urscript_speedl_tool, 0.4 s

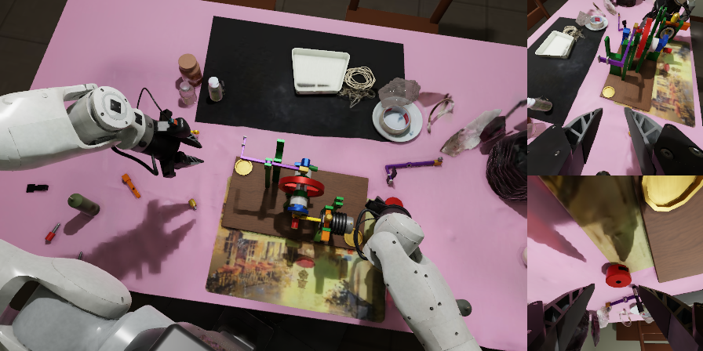R 340 899 214, 35 83 43, -78 1 63, 66. L -154 755 313, 54 84 7, 12 0 -99, 33. Camera 960, 0 95 33, 100 0 0

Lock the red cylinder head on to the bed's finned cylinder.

speedl(in_tool([0.001, 0.006, 0.012, 0.00, 0.00, 0.00]), a=5) # right
rq_move(41) # right
speedl(in_tool([0.000, 0.000, 0.000, 0.00, 0.00, 0.00]), a=5) # left
rq_move(146) # left
